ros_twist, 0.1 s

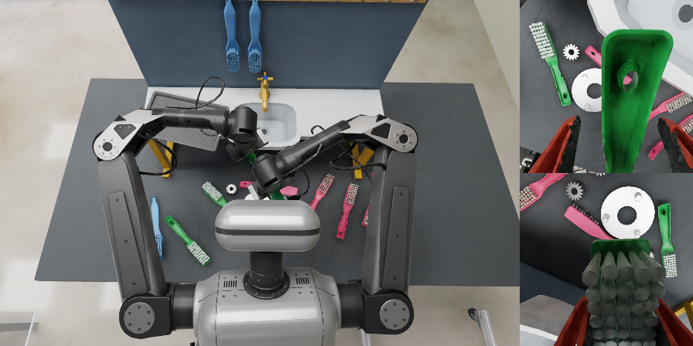R 320 -18 324, 23 -3 -97, -45 88 -14, 34. L 416 39 344, 22 -4 -97, 48 -86 15, 54. Camera -17 24 1172, 41 -2 -91, -2 -100 1

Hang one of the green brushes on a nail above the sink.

right_twist: {linear: {x: 0.002, y: -0.004, z: 0.000}, angular: {x: 0.01, y: 0.00, z: -0.04}}
right_gripper: {position: 0.000}
left_twist: {linear: {x: 0.000, y: 0.000, z: 0.000}, angular: {x: 0.00, y: 0.00, z: 0.00}}
left_gripper: {position: 0.012}
